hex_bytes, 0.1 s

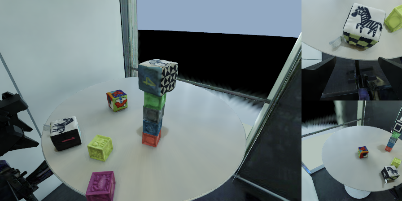R -358 311 309, 37 85 38, 73 -1 -69, 85. Camera 388, 1 49 87, 100 -3 0

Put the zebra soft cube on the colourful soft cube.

7F47FA8178048057F9018
